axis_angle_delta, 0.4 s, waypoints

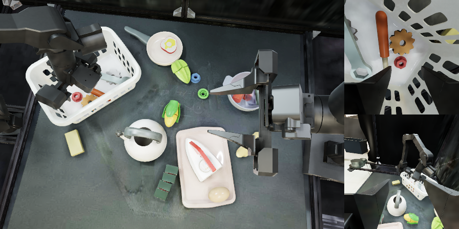R -2 -72 342, -1 98 -22, 99 3 12, 60. L 106 289 64, -23 13 -97, -92 31 25, 53. Camera -115 -6 712, 27 1 -96, 10 -100 2

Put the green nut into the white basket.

right position: 0.0 0.0 0.0; gripper: 6.0
left position: -1.1 -0.6 3.4; rotation: -0.84 -0.34 0.42 27.2; gripper: 5.0
